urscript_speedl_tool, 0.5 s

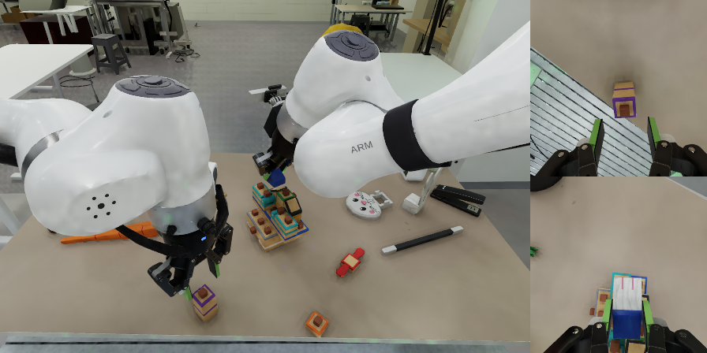R 22 396 520, -25 88 40, 84 0 54, 31. L -104 455 282, 1 100 0, 70 -1 71, 49. Camera 562, 1 62 78, 100 -1 0

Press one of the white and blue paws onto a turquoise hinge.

speedl(in_tool([-0.001, -0.014, 0.043, -0.03, 0.02, 0.08]), a=5) # right
rq_move(255) # right
speedl(in_tool([0.000, 0.000, 0.000, 0.00, 0.00, 0.00]), a=5) # left
rq_move(103) # left
